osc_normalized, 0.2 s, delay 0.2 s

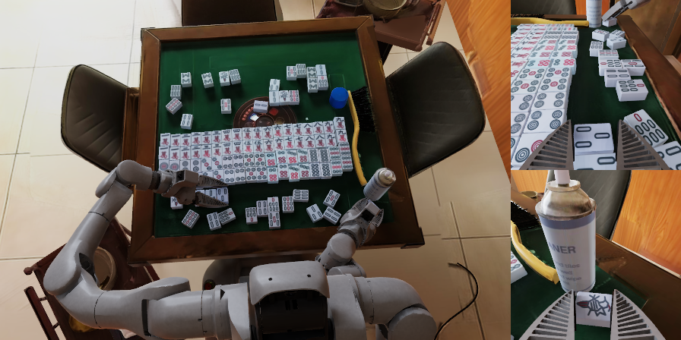R 310 -345 41, 55 -57 -62, -72 -69 0, 49. L 391 142 30, -4 -79 -62, -100 5 1, 59. Camera -36 54 1284, 38 -2 -93, -7 -100 -1

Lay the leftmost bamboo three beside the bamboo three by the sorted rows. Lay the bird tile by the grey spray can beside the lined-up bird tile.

[0.002, 0.292, 0.092, -0.011, -0.042, 0.264, 0.39, 0.031, 0.034, 0.191, 0.007, 0.011, 0.045, 0.01]
